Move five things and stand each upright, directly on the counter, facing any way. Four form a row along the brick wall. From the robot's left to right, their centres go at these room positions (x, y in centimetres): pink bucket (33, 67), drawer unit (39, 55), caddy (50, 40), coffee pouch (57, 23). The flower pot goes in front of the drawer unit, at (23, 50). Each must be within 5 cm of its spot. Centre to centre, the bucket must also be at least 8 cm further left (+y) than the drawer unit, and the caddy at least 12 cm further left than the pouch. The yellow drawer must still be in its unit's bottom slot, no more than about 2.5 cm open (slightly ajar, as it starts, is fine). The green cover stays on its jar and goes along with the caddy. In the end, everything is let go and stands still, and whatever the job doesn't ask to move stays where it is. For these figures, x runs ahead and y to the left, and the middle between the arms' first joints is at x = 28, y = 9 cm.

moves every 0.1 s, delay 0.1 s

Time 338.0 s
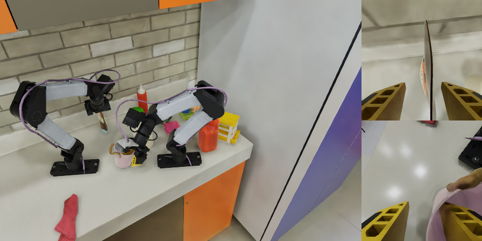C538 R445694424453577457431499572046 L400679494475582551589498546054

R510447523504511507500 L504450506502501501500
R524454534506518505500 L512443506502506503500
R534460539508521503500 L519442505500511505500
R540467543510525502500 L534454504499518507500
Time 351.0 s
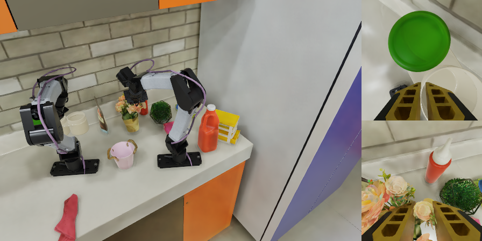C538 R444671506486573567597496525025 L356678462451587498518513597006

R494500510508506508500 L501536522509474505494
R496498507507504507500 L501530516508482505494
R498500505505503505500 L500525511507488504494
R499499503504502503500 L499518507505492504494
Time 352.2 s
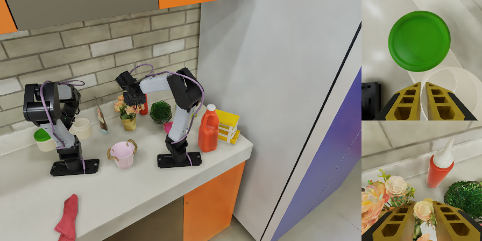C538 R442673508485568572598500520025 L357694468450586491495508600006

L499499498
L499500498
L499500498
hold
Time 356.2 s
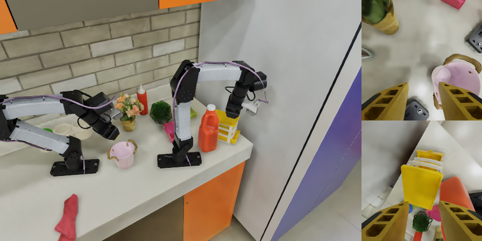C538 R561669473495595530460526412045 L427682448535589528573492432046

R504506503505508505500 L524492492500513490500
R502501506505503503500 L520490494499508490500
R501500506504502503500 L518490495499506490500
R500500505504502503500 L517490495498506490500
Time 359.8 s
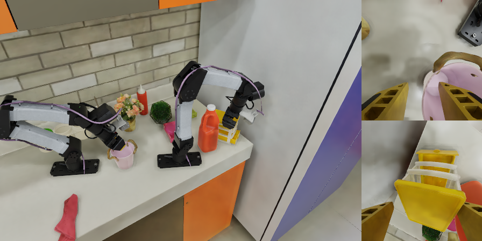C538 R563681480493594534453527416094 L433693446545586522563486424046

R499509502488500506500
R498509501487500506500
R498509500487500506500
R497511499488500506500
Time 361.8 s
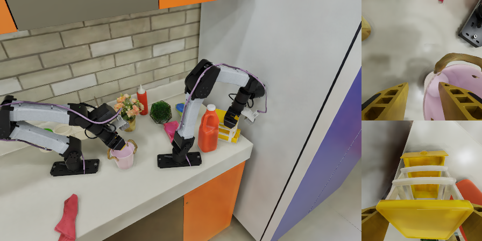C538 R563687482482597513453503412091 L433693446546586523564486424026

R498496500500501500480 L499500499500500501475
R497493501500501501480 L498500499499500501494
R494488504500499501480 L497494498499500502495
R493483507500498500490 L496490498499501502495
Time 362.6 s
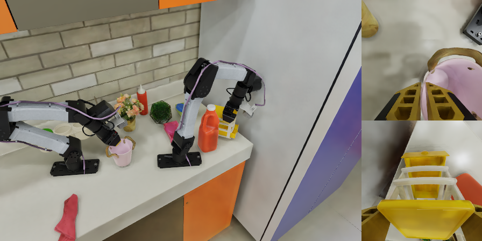C538 R559680488482598509461501408091 L429688448541588523567488427006

R467470523501471493490 L457456511498492499495
R461468521502467492490 L449460508497491500495
R454469516502465493490 L447466503497489500495
R448471512502464494490 L450469497497489500495
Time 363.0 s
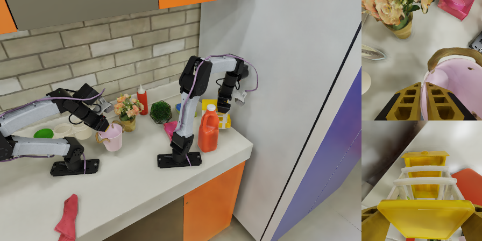C538 R547674497486599503492502400091 L413674457537587534582488444006

R443475503502465495490 L457472493498490499495
R440478497502466496490 L462473492499489498495
R438484487502468498490 L467475494500489497495
R437490480501470499490 L470477496501489497495
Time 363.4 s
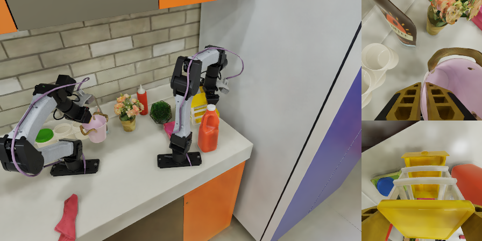C538 R530668500489599500524503403091 L397668459526588541593489466006

R439495474501472500490 L468480499502487497495
R440497472501472500490 L466482502503486498495
R442499469501473500490 L458483502505484498495
R443501467502473500490 L451484502506483499495
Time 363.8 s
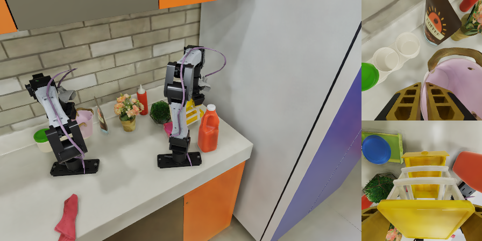C538 R509666494490599496553502415091 L382664459512589545599489495006

R446503464502473500490 L441485497507481499495
R448503463502474500490 L437486494507482500495
R451504463503473500490 L434487487507482501495
R453504464503472500490 L431488483507482502495
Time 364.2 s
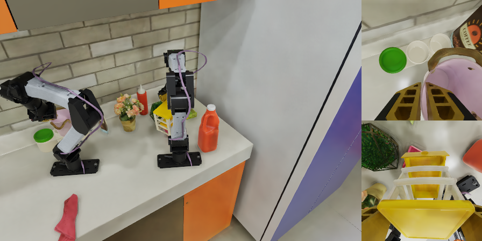C538 R489667483492600494579503439091 L361663456500589546596486526006

R458504465504471500490 L429490478507482504495
R461504467506470500490 L428491475507483505495
R466503470507469500490 L427495473506483505495
R469503474508469501490 L427497471506483506495
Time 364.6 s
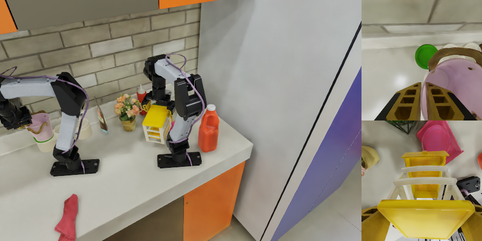C538 R472668469496600494598502478091 L335665445489589545585485551006

R472502480508468502490 L427502471506483506495
R473502482507467503490 L426507469505481505495
R473501485506466503490 L426511469505480505495
R472502486505464503490 L425514468505479505495
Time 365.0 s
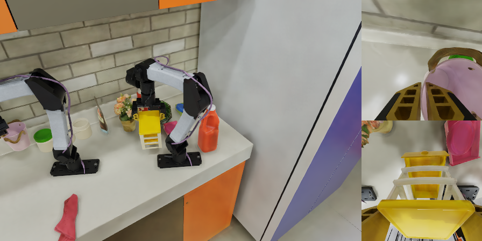C538 R464668462498600497600503510091 L316670436481588543576486564006

R470502488504463503490 L428518468504479505495
R468500490502461503490 L431521469504479505495
R466498491501461503490 L440524473503482505495
R466498491499460503490 L448524477503484505495
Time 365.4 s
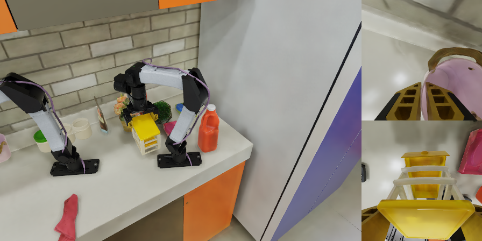C538 R456669456501600497589501546091 L297680427472588539562485577006

R467500491497460501490 L461522484502488504495
R468501491496460500490 L471519489502491504495
R469502490495460498490 L481513494503494503495
R472503490495459497490 L490513498503496502495
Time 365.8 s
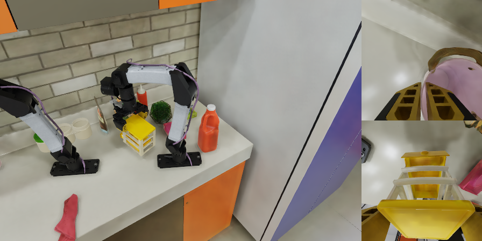C538 R445670453507600496562499578091 L286689421466587535553487584006

R475504490494459495490 L496512501504498500495
R477505490494460494490 L499511503504498499495
R479508491495464494490 L498506503504499499495
R482512492495467495490 L498503503504499499495
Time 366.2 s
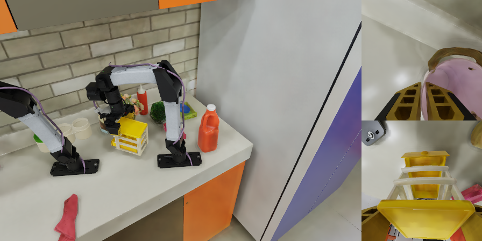C538 R437672451515599495533500594091 L285692421465587535552487584006

R487516494496474497490 L498502503504499499495
R489520496497479498490 L499502503504499499495
R492522497498486500490 L499501503504499499495
R495526498498491500490 L499501503503499500495
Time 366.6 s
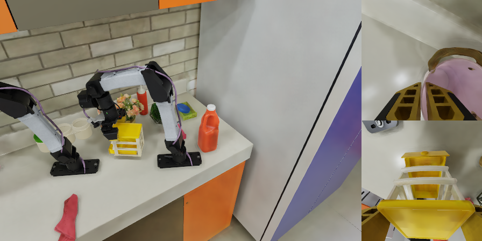C538 R433678449521598496509503600091 L285693421466587535551486585006

R499525498499494500490 L498499503503499500495
R500522499499496500490 L498498503
R499516499499497501490 L499498502
R499512499499497501490 L499499501
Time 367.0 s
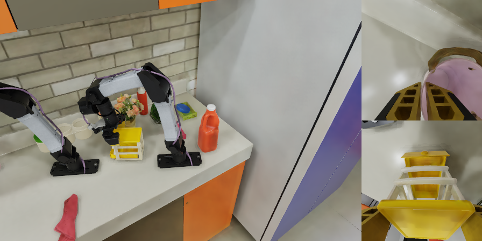C538 R433684448523597496506503600090 L285693422466586537550484585006

R500508499499497501490
R501506498
R501505498
R501504498
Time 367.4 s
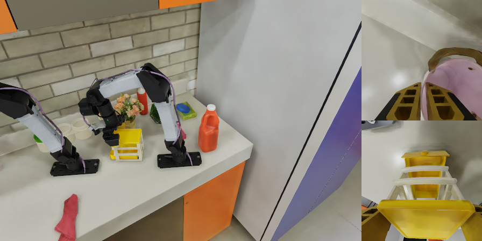C538 R433685448522598496505503600090 L285693422465586537550484585006

R502504498
R502504498
R502503498
hold
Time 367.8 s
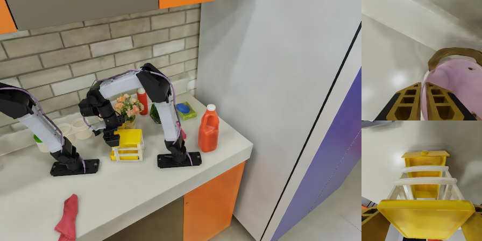C538 R433686448522597496504503600090 L285693422466586537550484585006

hold
hold
hold
R500500500499501500514 L500499500500500500540
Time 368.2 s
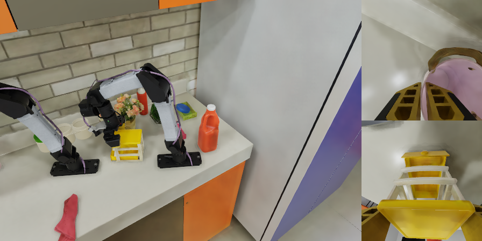C538 R433686448522597496503503600090 L285693422465586537550484585006

R500500500499501500505 L501499500500500500540
R501498500 L502496500500500499540
R501495500 L503493501500500499540
R501490500499501499500 L505484502500501498540
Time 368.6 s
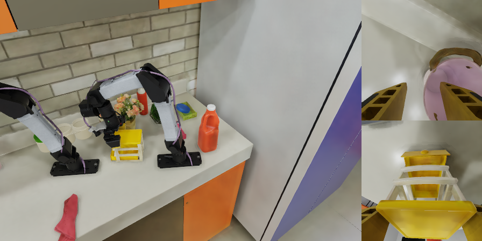C538 R433687448523597496503503600094 L285692422465586537550484585069

R502485500 L508477503500502498525
R502477500 L516468507498507498508
R501470500 L525462511496511499500
R506462500498502504500 L540459520493518500500
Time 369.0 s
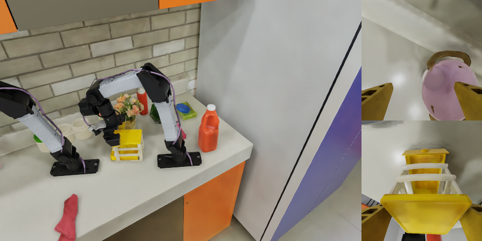C538 R433683448523597496503503600094 L286686422468587538553483583094

R512456500497503507500 L550460526491523501500
R526449499496505515500 L563468533490529500500
R534443499495506521500 L574480539489533498500
R548447500495509527500 L584493541489534495500
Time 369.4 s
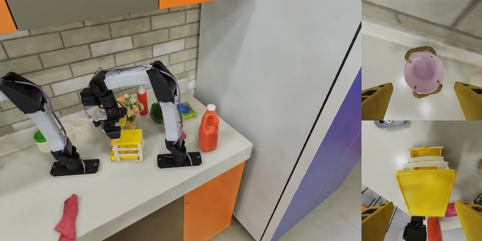C538 R438670448509599494505505600094 L299672429471588538571493570094

R558455500495510529500 L588500540489534494500
R560468504498513529500 L588503537489534494500
R555475507501515529500 L587504535490534494500
R547483515506518525500 L587505533491534494500
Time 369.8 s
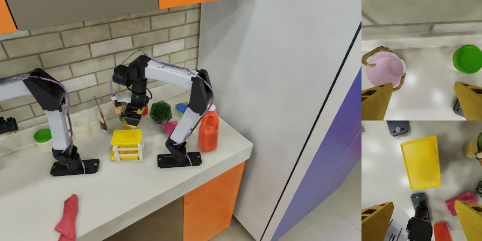C538 R458657450475597497519508598094 L322670441485591538590497543094

R541488521509521520500 L587507531491533493500
R536490531512524513500 L588508528492532493500
R533493538512526507500 L588508525492532492500
R536494544509527502500 L588508520493532492500
